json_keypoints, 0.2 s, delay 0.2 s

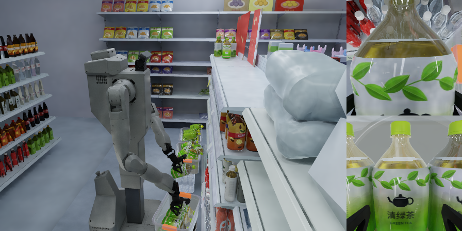R 367 -102 -962, 21 -4 -98, -21 -98 0, 85. L 362 188 -782, 59 -6 -80, -11 -99 -1, 87. Base. Camera 535 -1691 385, -12 93 -34, 99 13 0
{"right": {"points": [342.5, -96.6, -845.2, 378.4, -50.2, -962.3, 356.1, -153.2, -962.6]}, "left": {"points": [290.5, 195.8, -685.7, 355.7, 135.3, -782.3, 367.7, 241.5, -781.7]}, "base": [0.0, 0.0, 0.000]}

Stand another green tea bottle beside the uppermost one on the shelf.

{"right": {"points": [342.7, -96.4, -849.6, 378.4, -49.6, -967.0, 355.8, -153.9, -967.0]}, "left": {"points": [300.8, 191.9, -675.0, 370.5, 139.3, -768.4, 380.5, 227.1, -768.6]}}
